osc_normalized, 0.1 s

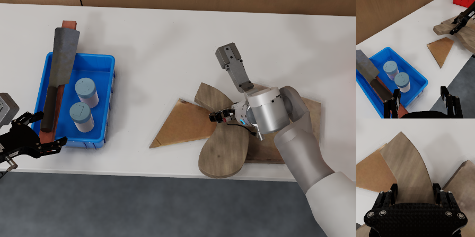R 628 -100 76, 41 24 -88, 47 -88 -2, 57. L 501 270 213, 62 -58 -53, -68 -73 0, 72. Camera 115 -13 1123, 42 2 -91, 5 -100 0

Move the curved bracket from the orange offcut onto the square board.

[-0.025, -0.058, 0.000, 0.007, 0.005, 0.158, 0.00, 0.000, 0.000, 0.000, 0.000, 0.000, 0.000, -0.99]
